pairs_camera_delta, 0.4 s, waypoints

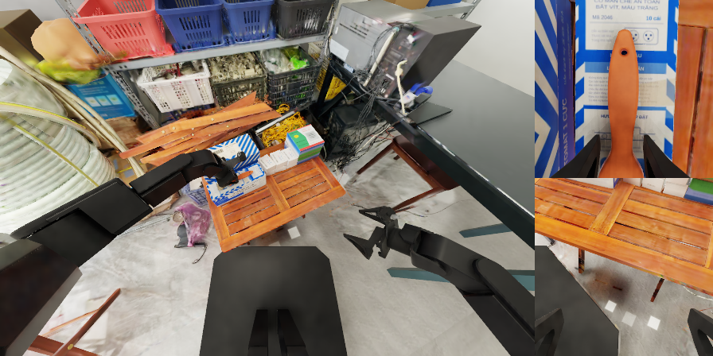R 275 144 466, -55 -12 82, 69 -63 37, 99. L -137 3 620, 31 30 90, 49 76 -43, 33. Base. Camera 631, 0 -50 -86

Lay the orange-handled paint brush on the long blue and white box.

R: position x=+0 y=+0 z=+0 rotation rx=-0.7 ry=+0.5 rz=+0.0 | L: position x=+8 y=-6 z=-36 rotation rx=-0.1 ry=-0.2 rz=+0.1 grip=+1 | base forward=+0 left=+0 turn_left=+0.0
